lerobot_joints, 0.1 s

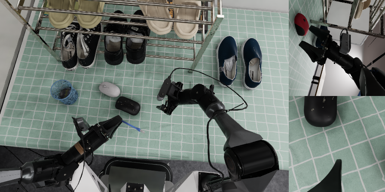R joints 20 104 -57 46 38 -86, 320 -84 71, 15 51 -85, 95 -32 -3, 80. L joints -74 59 -8 -42 -52 -72, 187 74 215, 73 -67 -10, 16 3 99, 6. Camera 75 -18 869, 30 2 -95, 10 -100 1
{"right_j1.pos": 19.8, "right_j2.pos": 104.0, "right_j3.pos": -57.4, "right_j4.pos": 46.3, "right_j5.pos": 38.5, "right_j6.pos": -86.4, "right_grip.pos": 80, "left_j1.pos": -73.7, "left_j2.pos": 58.7, "left_j3.pos": -8.1, "left_j4.pos": -41.7, "left_j5.pos": -51.9, "left_j6.pos": -71.6, "left_grip.pos": 6}

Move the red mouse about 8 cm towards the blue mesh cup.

{"right_j1.pos": 12.6, "right_j2.pos": 105.4, "right_j3.pos": -60.7, "right_j4.pos": 44.8, "right_j5.pos": 45.7, "right_j6.pos": -93.4, "right_grip.pos": 80, "left_j1.pos": -73.7, "left_j2.pos": 58.7, "left_j3.pos": -8.1, "left_j4.pos": -41.7, "left_j5.pos": -51.9, "left_j6.pos": -71.6, "left_grip.pos": 0}
